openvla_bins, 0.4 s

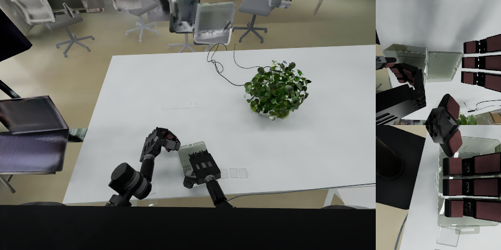R 29 271 905, -82 21 54, 50 -21 84, 8, tips -18 94 159, -33 95 126, -37 117 105, -35 136 81. L -55 102 898, 79 -57 23, 19 -12 -97, 59, tips -23 -98 157, -24 -155 168, -28 -181 147, -27 -199 118. Base. Camera 933, -2 -57 -82

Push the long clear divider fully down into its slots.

126 129 128 128 128 128 15 128 128 128 128 128 128 128 128 128 128 128 128 128 128 128 128 128 128 123 128 128 129 128 128 128 128 128 128 128 128 128 128 128 128
